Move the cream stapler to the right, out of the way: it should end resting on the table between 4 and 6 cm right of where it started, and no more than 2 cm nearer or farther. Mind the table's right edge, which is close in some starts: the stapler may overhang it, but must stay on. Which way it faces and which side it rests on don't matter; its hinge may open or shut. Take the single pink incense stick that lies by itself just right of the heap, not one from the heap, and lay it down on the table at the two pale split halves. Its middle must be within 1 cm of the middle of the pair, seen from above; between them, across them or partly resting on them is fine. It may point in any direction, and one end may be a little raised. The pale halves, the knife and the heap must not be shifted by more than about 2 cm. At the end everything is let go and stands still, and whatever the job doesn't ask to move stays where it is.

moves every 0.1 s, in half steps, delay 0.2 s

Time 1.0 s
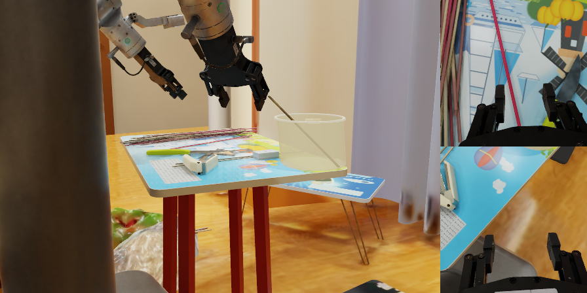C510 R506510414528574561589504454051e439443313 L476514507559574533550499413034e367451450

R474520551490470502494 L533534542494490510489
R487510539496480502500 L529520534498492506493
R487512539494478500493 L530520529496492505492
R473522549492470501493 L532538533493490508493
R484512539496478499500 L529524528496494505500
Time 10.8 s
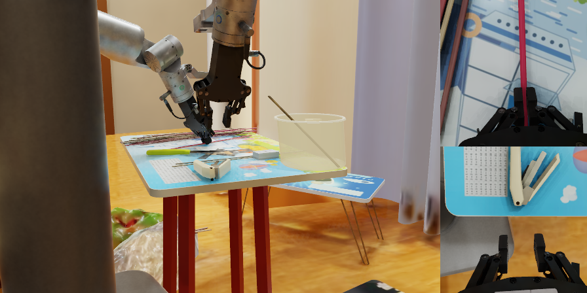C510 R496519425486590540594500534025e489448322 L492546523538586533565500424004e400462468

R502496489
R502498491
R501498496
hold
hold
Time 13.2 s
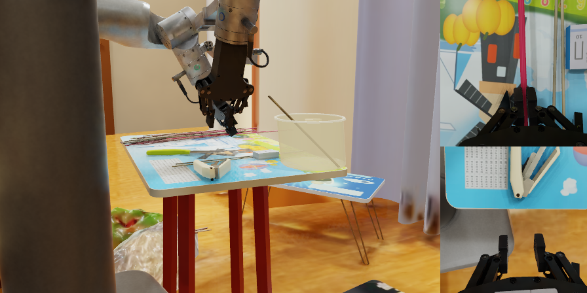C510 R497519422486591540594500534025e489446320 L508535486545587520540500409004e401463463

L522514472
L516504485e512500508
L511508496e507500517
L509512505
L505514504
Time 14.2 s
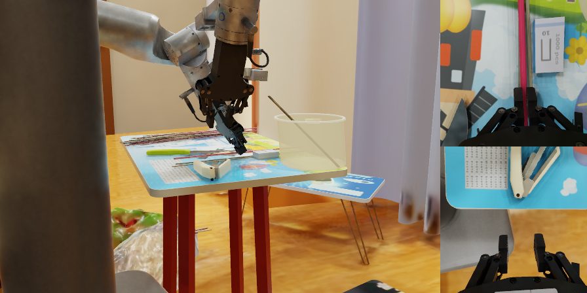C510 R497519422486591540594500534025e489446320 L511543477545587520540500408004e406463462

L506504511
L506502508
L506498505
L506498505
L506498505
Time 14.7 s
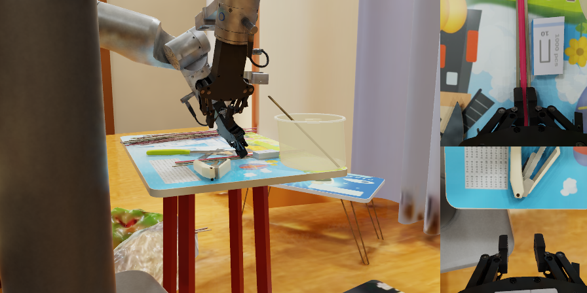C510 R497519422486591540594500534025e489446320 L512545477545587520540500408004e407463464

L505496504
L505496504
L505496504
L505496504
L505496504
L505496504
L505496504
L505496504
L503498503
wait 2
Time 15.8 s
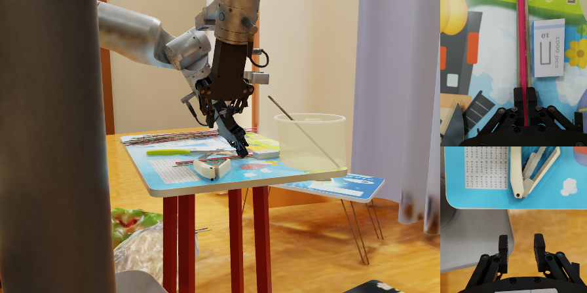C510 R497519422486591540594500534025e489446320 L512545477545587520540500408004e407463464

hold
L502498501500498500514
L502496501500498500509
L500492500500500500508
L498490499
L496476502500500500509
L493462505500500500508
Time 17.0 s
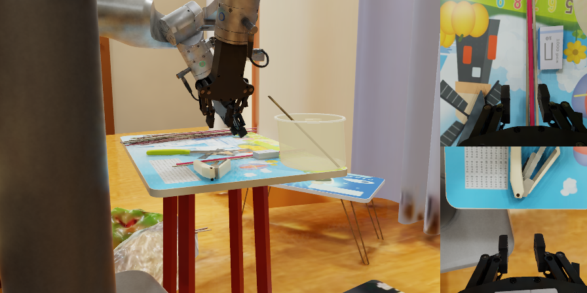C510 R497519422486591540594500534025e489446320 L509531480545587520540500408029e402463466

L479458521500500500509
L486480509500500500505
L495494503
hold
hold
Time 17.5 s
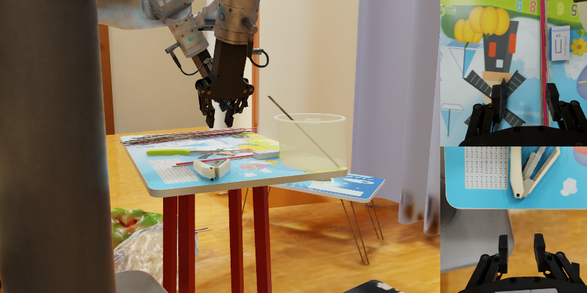C510 R497519422486591540594500534025e489446320 L505519485546587520540500408043e396462467

hold
hold
hold
hold
hold
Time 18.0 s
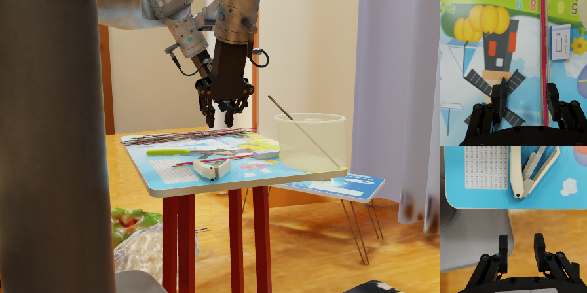C510 R497519422486591540594500534025e489446320 L505520485546587520540500408043e396462467

hold
hold
hold
hold
hold
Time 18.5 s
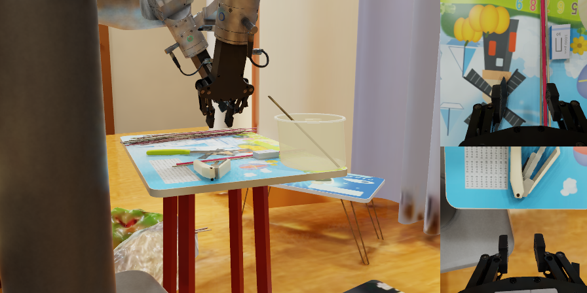C510 R497519422486591540594500534025e489446320 L505520485546587520540500408043e396462467

hold
hold
hold
hold
hold
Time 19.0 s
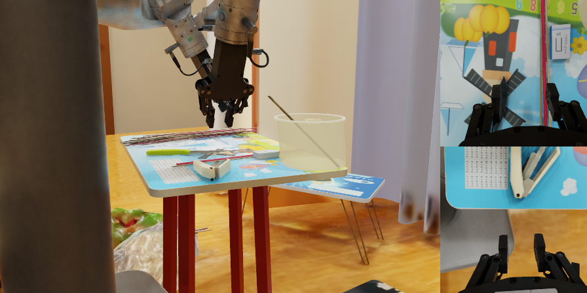C510 R497519422486591540594500534025e489446320 L504520485546587520540500408043e396462467

done
